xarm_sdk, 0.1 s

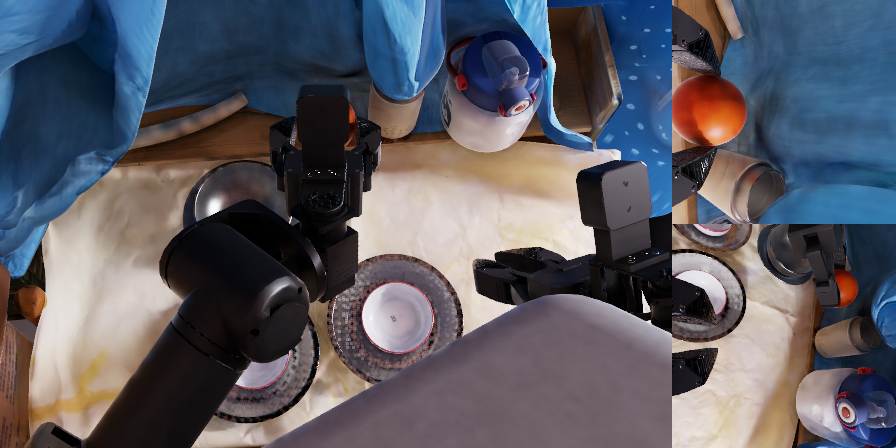R 314 -189 155, 56 23 -80, 11 -97 -20, 22. L 538 -65 124, 80 -22 -56, -26 -97 0, 67. Camera 139 28 887, 33 -9 -94, -26 -97 0
right.set_servo_cartesian([313.5, -188.8, 155.4, -166.1, -34.6, -1.5])
right.set_gripper_position(199)
left.set_servo_cartesian([537.9, -65.1, 124.0, -179.7, -55.9, -15.4])
left.set_gripper_position(619)

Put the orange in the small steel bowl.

right.set_gripper_position(205)
left.set_servo_cartesian([537.8, -66.0, 125.8, -179.7, -56.2, -15.5])
left.set_gripper_position(549)
